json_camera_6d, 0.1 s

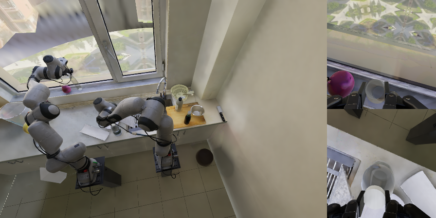R -473 137 1235, -1 56 83, -83 46 -32, 35. L -964 -353 1357, -23 9 97, 90 -36 24, 32. Camera 1322, 0 -57 -82
{"right": {"position": [-0.473, 0.137, 1.235], "rotation": [0.561, 0.688, -0.461, -0.828, 0.461, -0.321], "gripper": 0.035}, "left": {"position": [-0.964, -0.353, 1.357], "rotation": [-0.373, -0.928, -0.002, 0.900, -0.362, 0.244], "gripper": 0.032}}

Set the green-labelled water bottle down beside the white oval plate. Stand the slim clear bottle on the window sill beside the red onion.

{"right": {"position": [-0.470, 0.137, 1.236], "rotation": [0.561, 0.684, -0.466, -0.828, 0.464, -0.315], "gripper": 0.000}, "left": {"position": [-0.964, -0.353, 1.356], "rotation": [-0.370, -0.929, -0.002, 0.901, -0.359, 0.244], "gripper": 0.000}}
